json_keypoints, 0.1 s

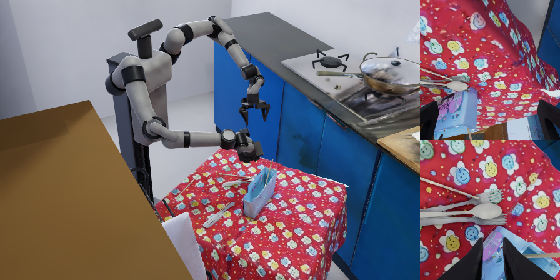R 489 72 145, -9 47 -88, 72 64 26, 19. L 374 305 184, 30 -21 -93, 57 82 0, 89. Camera 1190 -1269 1278, -47 68 -56, 82 57 0
{"right": {"points": [500.6, 15.8, 250.9, 475.4, 59.5, 140.3, 503.2, 84.2, 150.4]}, "left": {"points": [337.4, 330.1, 296.0, 404.9, 350.2, 184.6, 342.9, 260.1, 184.4]}}

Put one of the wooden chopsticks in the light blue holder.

{"right": {"points": [473.3, 23.0, 255.3, 455.3, 50.9, 138.3, 477.3, 81.9, 149.0]}, "left": {"points": [337.5, 329.9, 296.2, 405.0, 350.0, 184.7, 343.1, 260.1, 184.5]}}
